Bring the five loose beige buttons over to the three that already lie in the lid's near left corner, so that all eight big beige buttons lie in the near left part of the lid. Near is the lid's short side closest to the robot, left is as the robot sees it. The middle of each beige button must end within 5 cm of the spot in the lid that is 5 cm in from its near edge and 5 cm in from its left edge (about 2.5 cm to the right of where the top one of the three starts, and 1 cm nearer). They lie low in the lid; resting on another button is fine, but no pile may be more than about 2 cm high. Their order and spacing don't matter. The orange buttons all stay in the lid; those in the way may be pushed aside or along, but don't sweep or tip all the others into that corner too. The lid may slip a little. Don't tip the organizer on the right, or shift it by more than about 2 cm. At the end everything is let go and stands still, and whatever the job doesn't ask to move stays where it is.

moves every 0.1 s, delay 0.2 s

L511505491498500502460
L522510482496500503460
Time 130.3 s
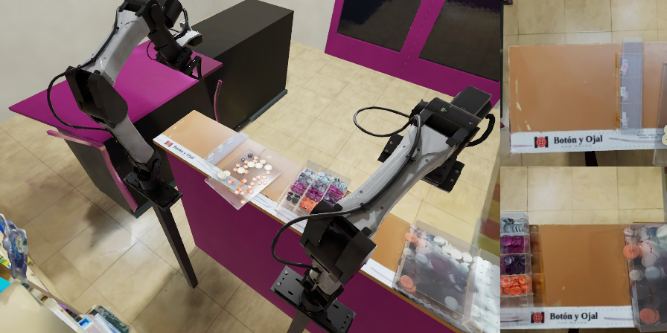C550 R592629354530587539580500440098 L450632457529590533578497438098

L519509484497499502462
L518510484496496503480
L521511482496495504491
L521511482496496504500
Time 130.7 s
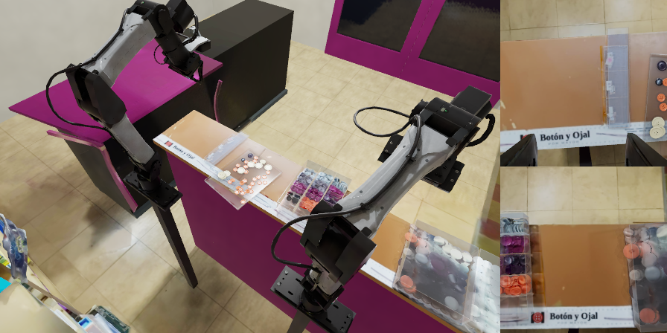C550 R592629354530587539580500440098 L456635452527592529577498436040

L522514482495495505500
L523516481495494506500
L525517480495495505500
L525518480495494505500
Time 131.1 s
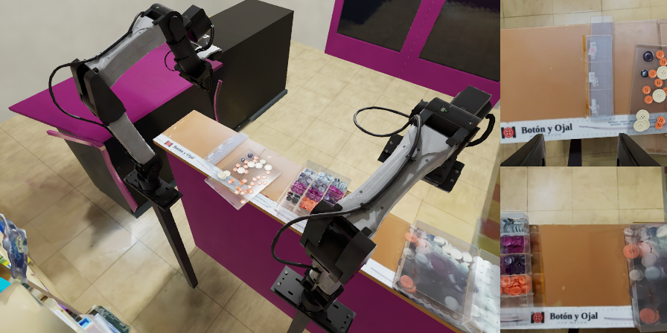C550 R592629354530587539580500440098 L465639444523595523576498435040

L525519480496494505500
L526519479496494505500
L526520479496494505500
L527520480496495504500
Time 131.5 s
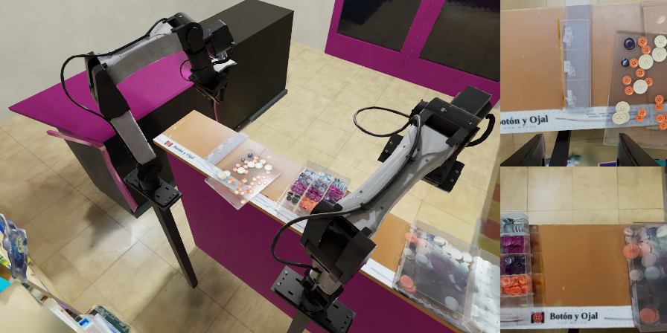C550 R592629354530587539580500440098 L474645436516597518577499436040

L525519482496495504500
L519514488498496502500
L516511491499496501500
L515509492500497500500
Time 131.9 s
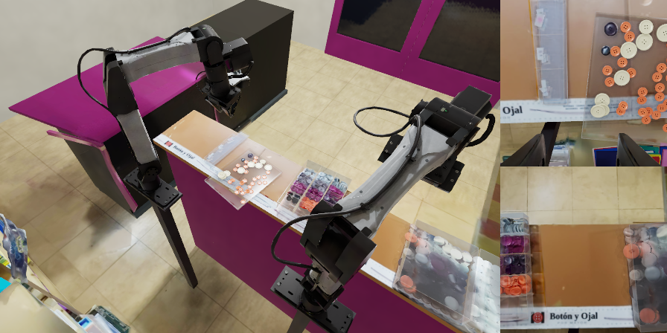C550 R592629354530587539580500440098 L482652429510599513578500438040

L514510492
L512510493
L509508495
L508507496
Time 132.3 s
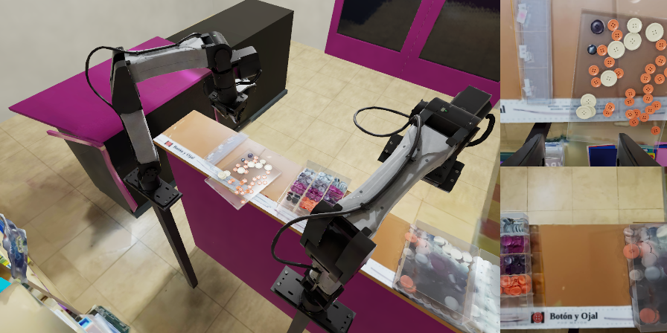C550 R592629354530587539580500440098 L486655426510599512579500439040

L508506496500499501500
L508507496
L509506496
L508504497
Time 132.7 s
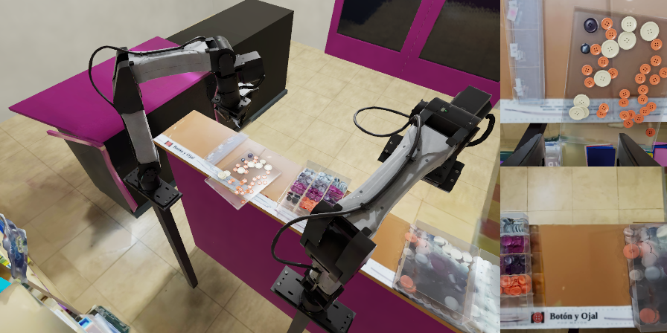C550 R592629354530587539580500440098 L488657424509599512580500439040

L506502498
L505501500
L504501500
L504501500
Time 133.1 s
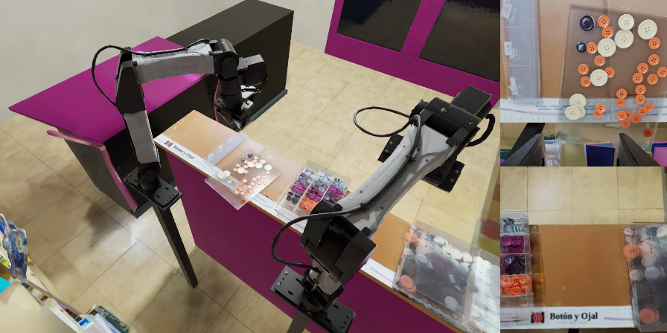C550 R592629354530587539580500440098 L489657424508599512580500440040

L504501500
L504501500
L504501500
L503501501
L502500501
hold
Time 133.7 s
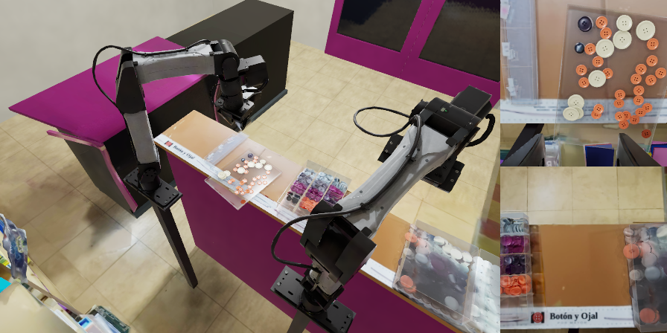C550 R592629354530587539580500440098 L489658423509599512580500440040

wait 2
L508510502500501500500
L515522503499502501500
L518533503497503503500
L518538502496504504500
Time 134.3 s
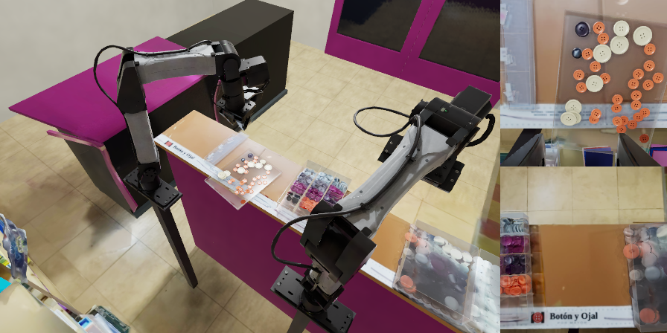C550 R592629354530587539580500440098 L493660424511599513580499440040

L514531501496504503500
L515530500495505502500
L517531500495505502500
L518533500495505502500
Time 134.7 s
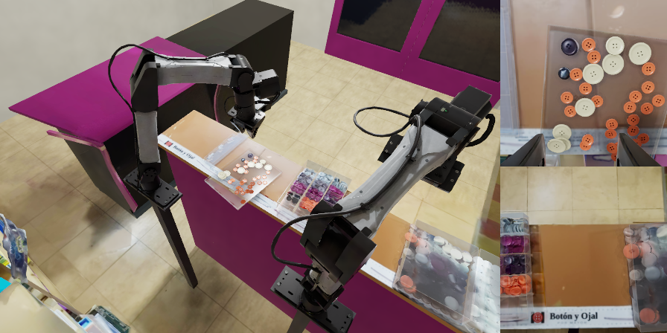C550 R592629354530587539580500440098 L499671426508599512579501438040

L517536500494505503500
L518536500494506502500
L516533500494505502500
L514529500494505501500
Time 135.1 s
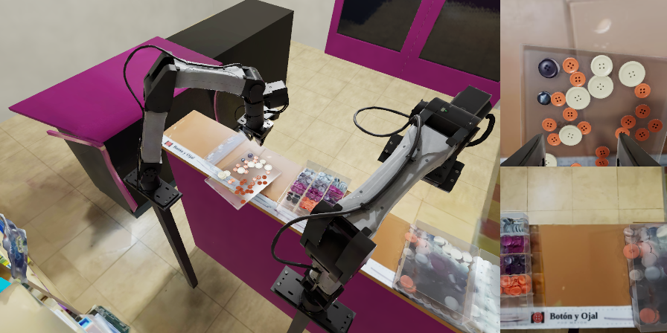C550 R592629354530587539580500440098 L506683427506599509577501436040

L513523500495505500500
L513518500495505500500
L511515500496504500500
L511507501497503498500
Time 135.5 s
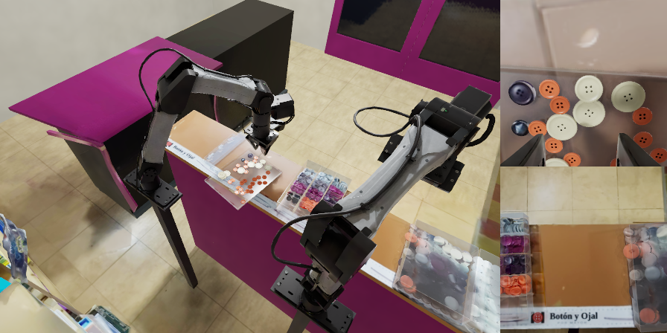C550 R592629354530587539580500440098 L509693427502600505574502433040

L510503501497503497500
L510502501497503496500
L509504502497503497500
L507506501497502498500
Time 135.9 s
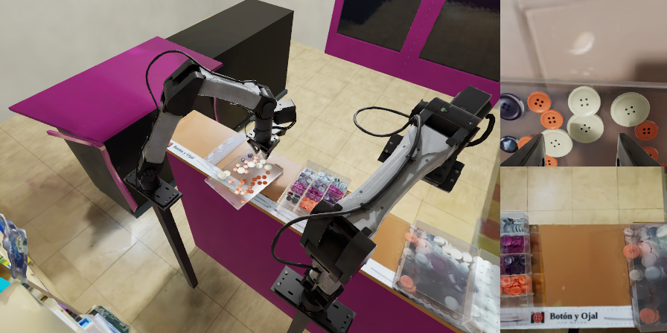C550 R592629354530587539580500440098 L511697427502600504573501432040

L505507501497502499500
L505507502497502498500
L504506501497502499500
L502504501497501499500
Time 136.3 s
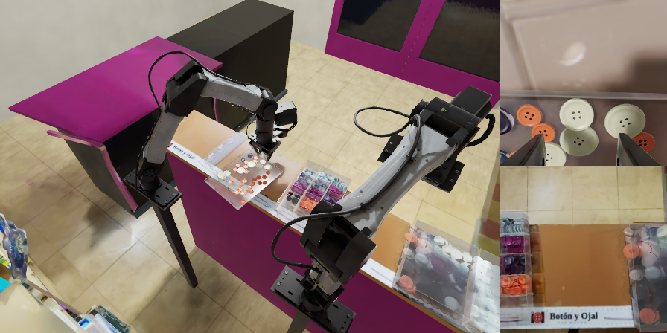C550 R592629354530587539580500440098 L512699427503600503573500431040

L501502501
hold
hold
hold
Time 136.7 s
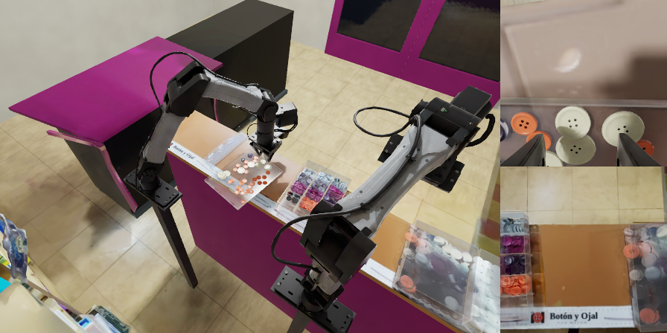C550 R592629354530587539580500440098 L513700427503600503572500431040

hold
hold
hold
hold
hold
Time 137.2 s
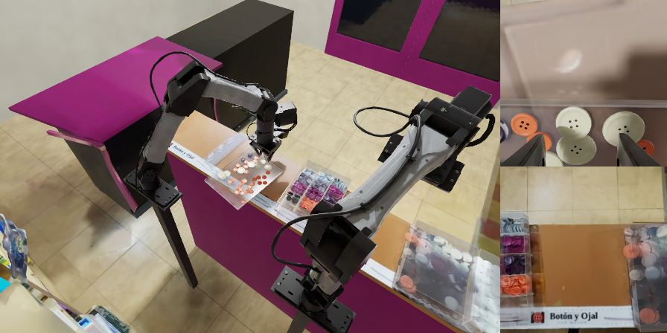C550 R592629354530587539580500440098 L512700427503600501572498431040

L502499500
L502499501
L500502502501501501500
L500504503
L499505504502502502500
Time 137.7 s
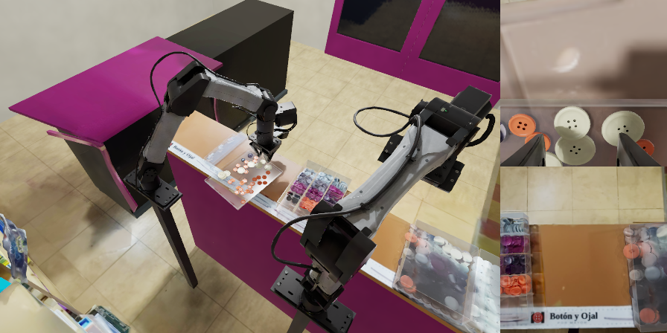C550 R592629354530587539580500440098 L512701427503600500572498430040

L499505504503501502500
L498506505503501503500
L499506505503501502500
L498506505503501502500
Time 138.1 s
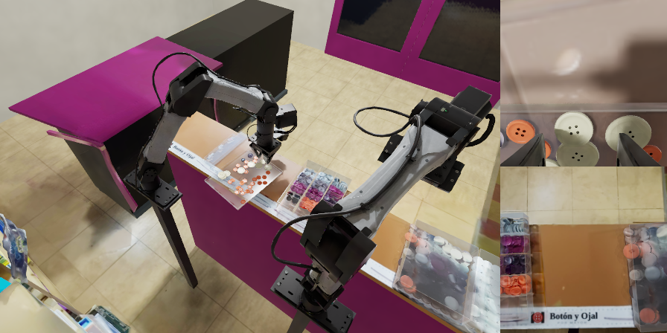C550 R592629354530587539580500440098 L512703427501600499571499429040

L498506505503501502500
L497506504503501503500
L496507504502500504500
L496508504502500504500
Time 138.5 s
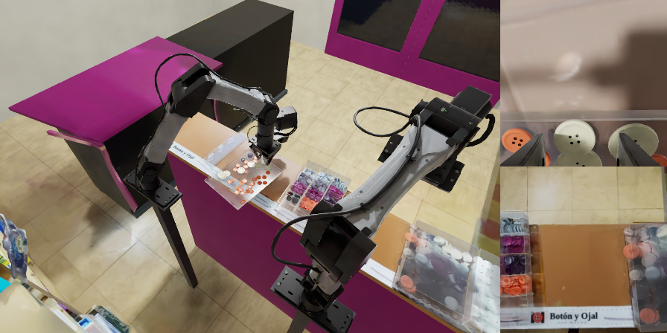C550 R592629354530587539580500440098 L512705427500600499570500429040

L497507503502500503500
L495509503502500504500
L500500500500500500500
hold
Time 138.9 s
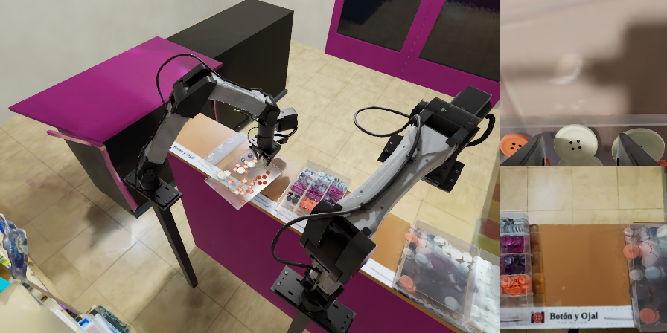C550 R592629354530587539580500440098 L512706427499600499570500428040

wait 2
L499501501501500500495
L499501501501500500495
L499501501501500501492
L498501501501500501492
L498501501501500501492
L498501501501500501492
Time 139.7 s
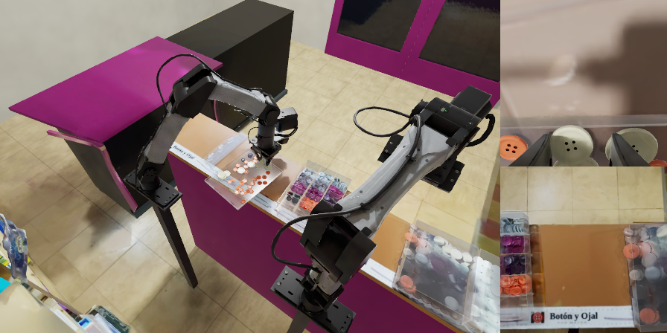C550 R592629354530587539580500440098 L512706427499600498570499428031

L498501501501500501492
L498501502501500501492
L498501502501500501492
L498501501501500501495
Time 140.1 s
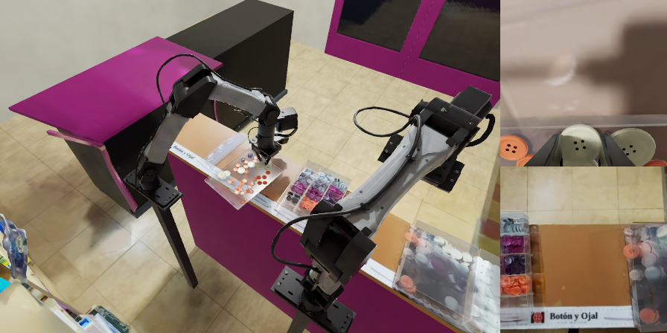C550 R592629354530587539580500440098 L512706427499600498570499428022

L498501501501500501495
L498501501501500501506
L498501501
L498501502
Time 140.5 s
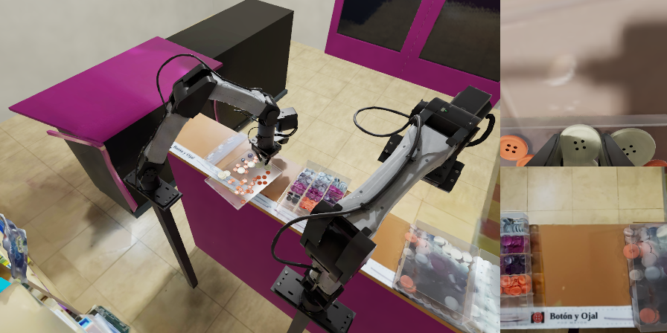C550 R592629354530587539580500440098 L512706427499600498569499428022

L498501502
L498501501
L498501501
L498501501
L498501501
L498501501
L498501501
L498501501
L498501501
L498501501
L498501501
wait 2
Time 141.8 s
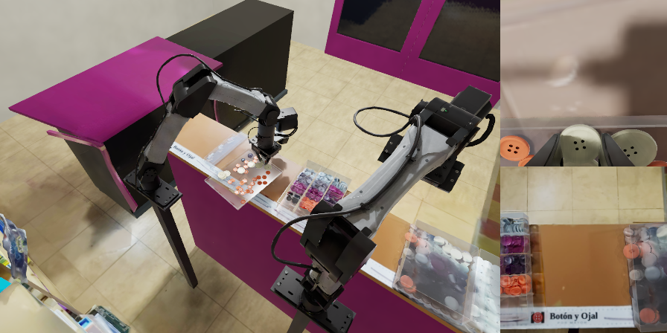C550 R592629354530587539580500440098 L512706427499600499569500428022

hold
hold
hold
L501493499500500498500
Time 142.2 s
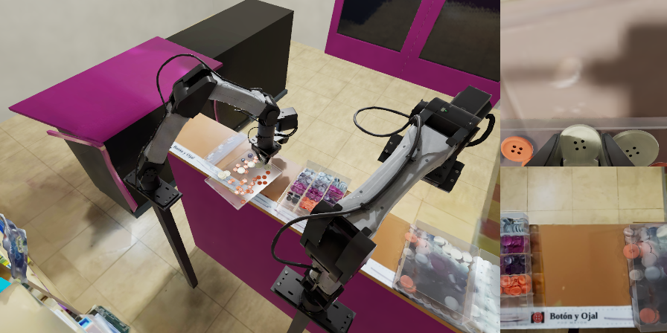C550 R592629354530587539580500440098 L512706428499600500569501428022

L504484500501500496500
L500480498501501496500
L496476496501501496500
L487472490501505496500
L480469485501508495500
L474471480501509494500
L471474477501509494500
L475479477501509494500
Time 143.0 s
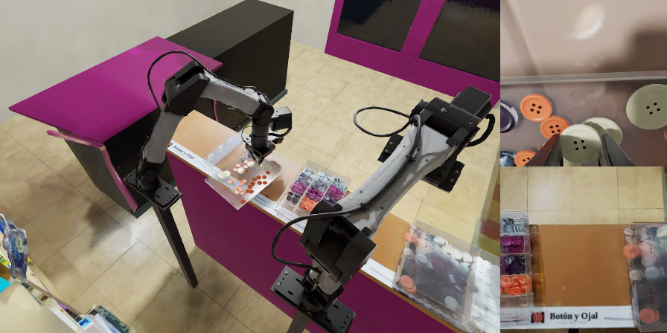C550 R592629354530587539580500440098 L503702425497600499566501425022

L476482476500509494500
L475485476500509494500
L472487474500509495500
L484487481500506494500
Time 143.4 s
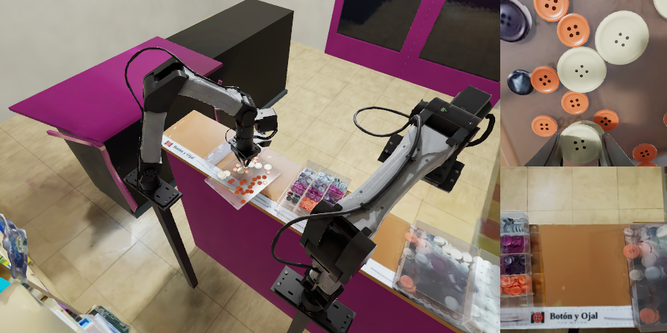C550 R592629354530587539580500440098 L491700418498600500560501420022

L484489482500506494500
L480492480500507494500
L476493477500508495500
L480494479500508494500
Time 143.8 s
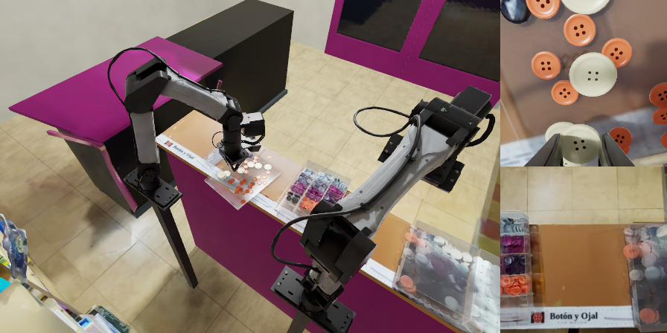C550 R592629354530587539580500440098 L481699413498600500556501417022

L484496482500508494500
L486497484499508495500
L493496488499506496500
L498498490499505495500
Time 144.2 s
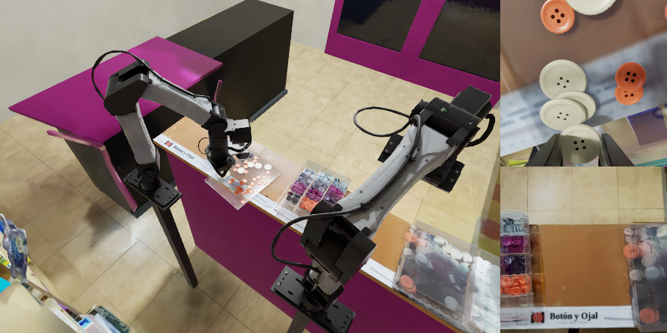C550 R592629354530587539580500440098 L472700407499600500549501413022

L500500491499505495500
L499500491499504495500
L500499492499503497500
L501499493499503498500
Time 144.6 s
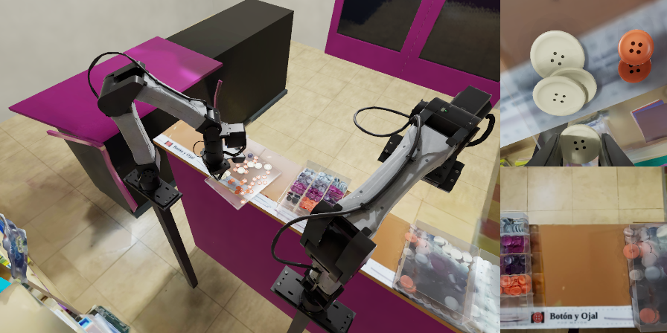C550 R592629354530587539580500440098 L470702406499600500547501412022

L502500494499502499500
L500503495498502500500
L500504495498502501500
L501502495
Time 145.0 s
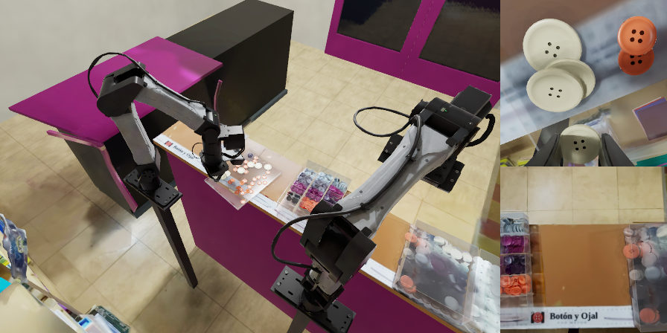C550 R592629354530587539580500440098 L469703405497600500545501411022

L503500495
L504498495
L504498496
L504498496
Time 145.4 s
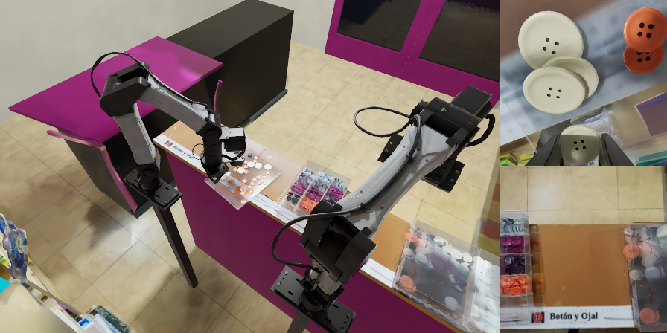C550 R592629354530587539580500440098 L468704405496600500545502411022

L504498495
L504498495
L504498496
L504498496
L504498495
L504498495
L504498496
L504498496
L504498495
L504498495
L504498496
L504498496
L504498496
L504498495
L504498496
L503498496
L503498496
L503498496
L503498496
L502498496
L502498497
L502498498
L502498498
L502498498499500499514
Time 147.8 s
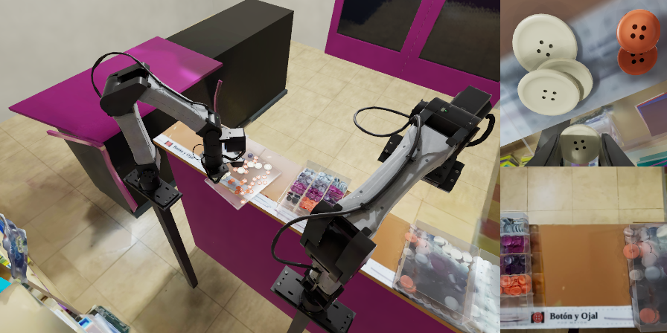C550 R592629354530587539580500440098 L469704405496600500544502410022

L502498498499500499508
L502498498
L502498498
L502498498
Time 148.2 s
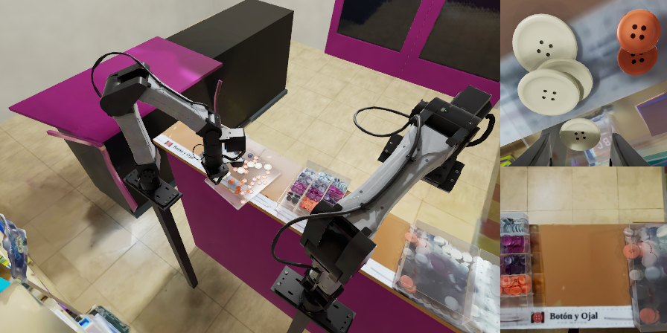C550 R592629354530587539580500440098 L469704405496600500544502410030

L502498498
L502498499
L506490500501499494500
L510481501502499490500
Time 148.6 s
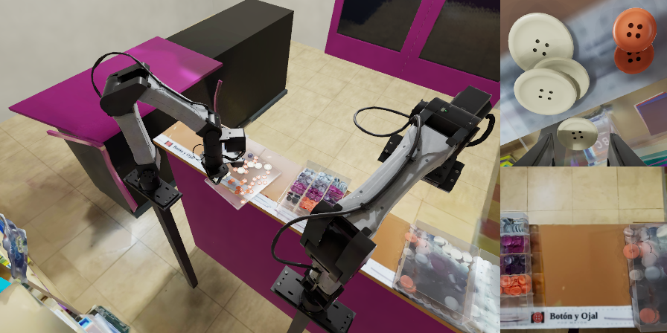C550 R592629354530587539580500440098 L469704404496600499544501410030

L515476505501501491515
L517477509501503495515
L527482517501509497508
L537486523502513497500
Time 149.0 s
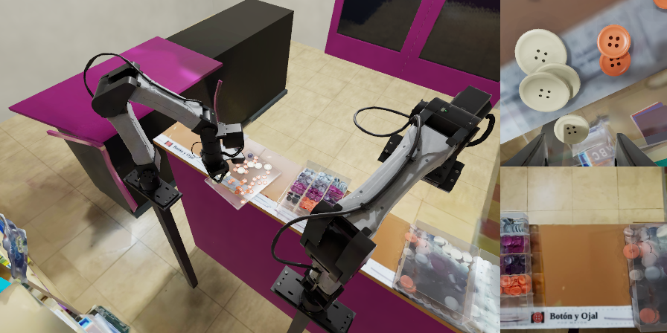C550 R592629354530587539580500440098 L471699405503600500542499409044

L533492523502514499500
L529497521502514500500
L526499520501513500500
L524500519501512500500
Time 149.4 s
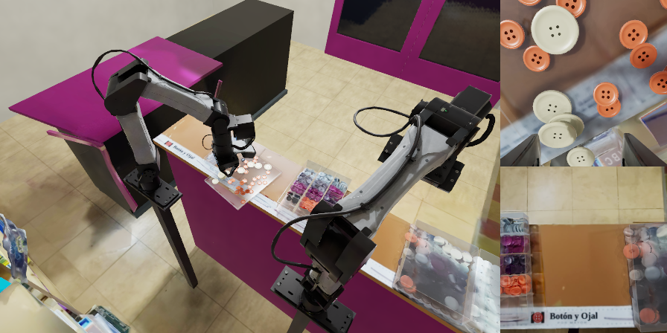C550 R592629354530587539580500440098 L482697410505600500531499405045

L521499516501510500500
L518498514501508500500
L514498511501505500500
L511500510501504500500
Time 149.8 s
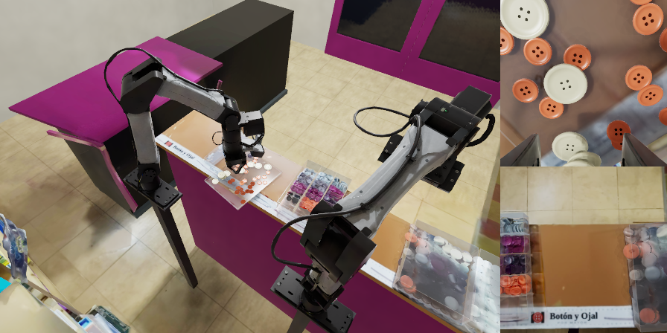C550 R592629354530587539580500440098 L488697414504600500520499402045

L510501510501503500500
L510502511501503500500
L510502511501503499500
L511502511501503499500
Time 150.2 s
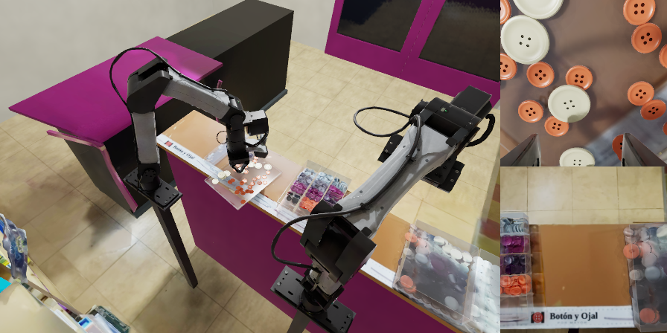C550 R592629354530587539580500440098 L490698415504600500516500401045

L511501510
L510500509
L509499508
L508498508
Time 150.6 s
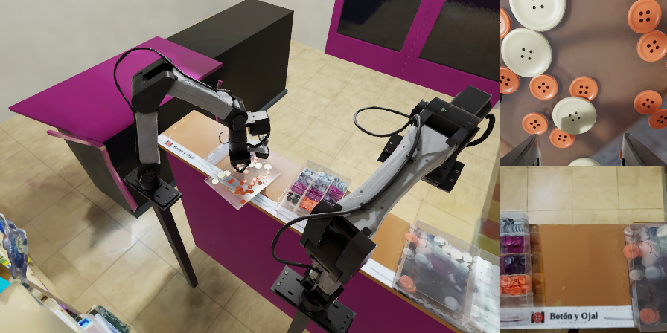C550 R592629354530587539580500440098 L491700416503600500512500401045

L508498508
L507498508
L507498508
L507498508
L507498508
L507498508
L505498506
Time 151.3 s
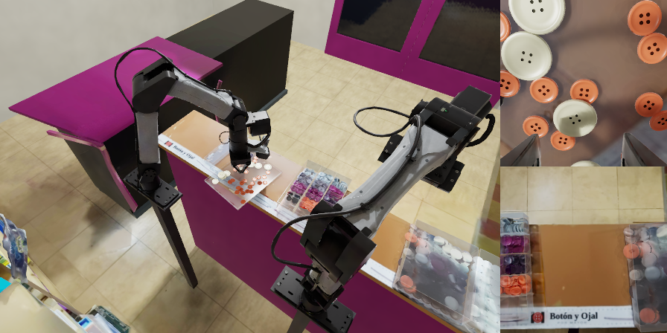C550 R592629354530587539580500440098 L491700416503600500511500401045

L503499503
L502500502
L501500501
hold
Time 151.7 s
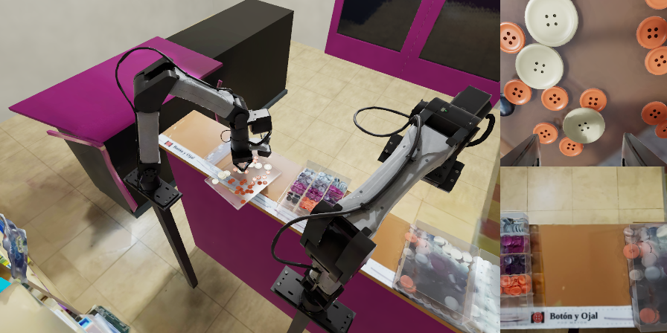C550 R592629354530587539580500440098 L493699418504600500512500401045

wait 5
L500502500500500501500
L500505500499500502500
L499507499
L497508498498500502500
L497508498498500502500
L496508497498500503500
L495510496498500504500
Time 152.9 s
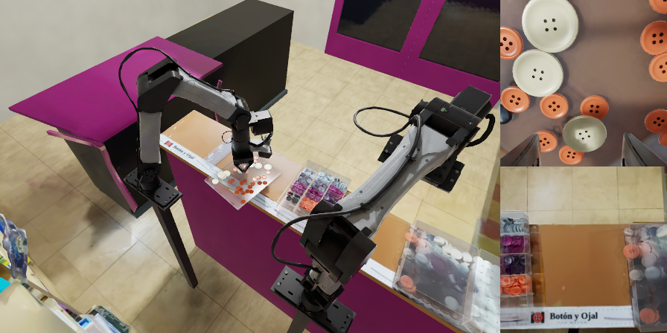C550 R592629354530587539580500440098 L493701418503600500513500401045

L495510496498500504500
L495508496498500503500
L495508496498500503500
L495508496498500503500
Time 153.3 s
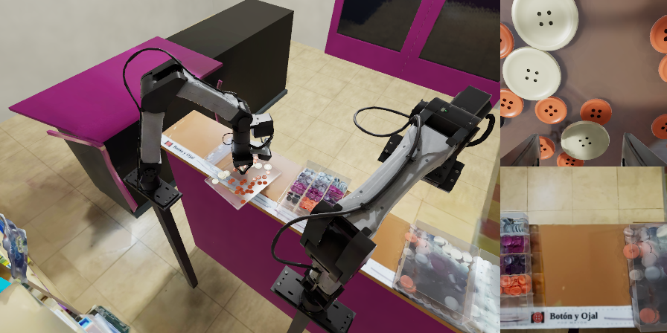C550 R592629354530587539580500440098 L492704418499600499513499401045

L495509496498500504500
L494510496498500504500
L495509496498500503500
L500500500500500500500
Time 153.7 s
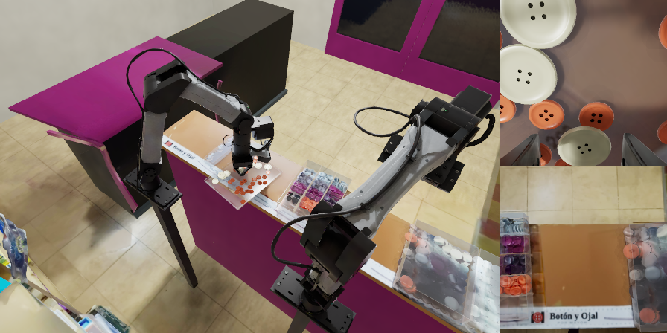C550 R592629354530587539580500440098 L491706418497600498513499401045

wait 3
L499501500500500500495
L499501500500500500495
L499501499500500500492
L499501499500500501492
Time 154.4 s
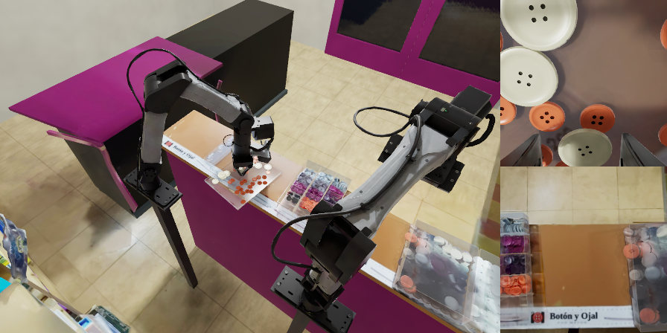C550 R592629354530587539580500440098 L491706418497600499513499401042

L499501498499500501492
L499501498499500501492
L498501498499500501492
L498501498499500501492
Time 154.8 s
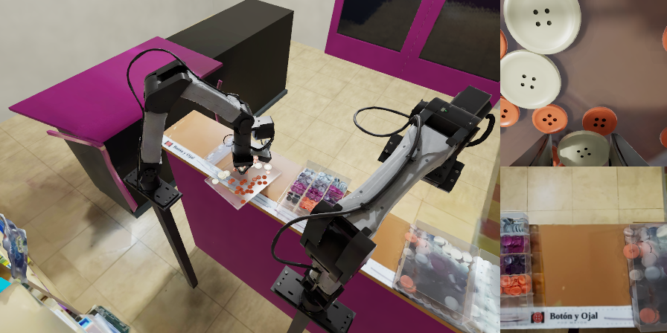C550 R592629354530587539580500440098 L492706418497600499513499401030

L498501498499500501492
L498501498499500501495
L498501498499500501495
L498501498499500501506
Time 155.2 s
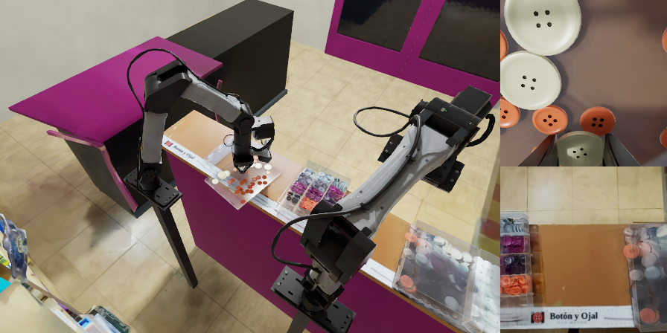C550 R592629354530587539580500440098 L492706418497600499513499401026

L498501498
L498501498
L498501498
L499501498
L499501498
L499501498
L499501498
L499501498
L499501499
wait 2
L499501499
L499501499
L499501499
hold
L502493499501500497500
L505485500501500494500
L499477495501500495500
L494470490501500495500
L485471482502500495500
L478477474502501495500
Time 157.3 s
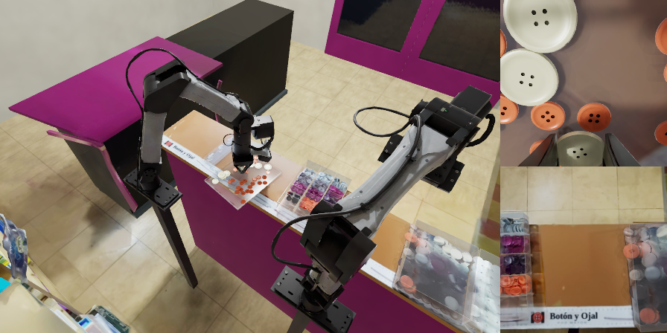C550 R592629354530587539580500440098 L492704417498600498513498401026

L474486472
L473493472
L473498474
L474500476
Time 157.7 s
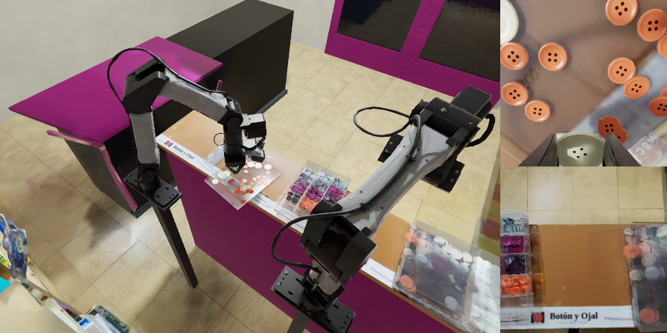C550 R592629354530587539580500440098 L486698410501600499510498401026

L482499483501497497500
L488502488501497497500
L490505491501498497500
L491507491501498498500
